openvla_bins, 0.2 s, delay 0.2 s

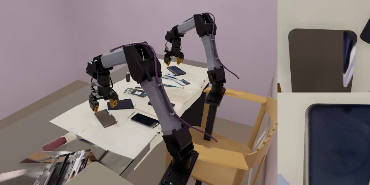R 246 -206 1549, -6 83 56, 90 -20 39, 79. L -167 73 1036, -8 84 54, 83 -24 50, 74. Camera 600, 0 -88 -47

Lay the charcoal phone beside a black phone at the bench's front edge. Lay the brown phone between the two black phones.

129 130 132 127 130 129 214 128 130 129 127 128 129 201
